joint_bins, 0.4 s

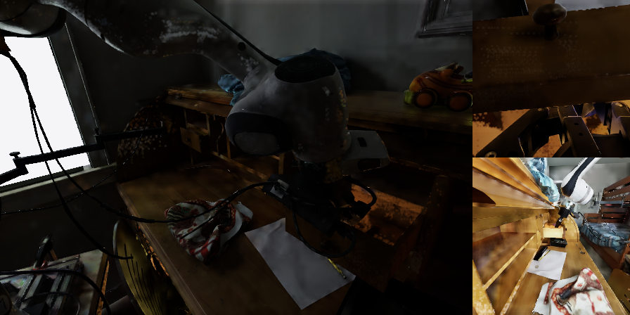R joints 24 25 -33 -114 52 150 -61, 684 -78 197, 40 15 -90, -26 97 5, 23. Camera 369 -393 521, 28 88 -39, 94 -33 -7

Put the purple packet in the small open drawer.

127 128 130 128 128 129 126 0
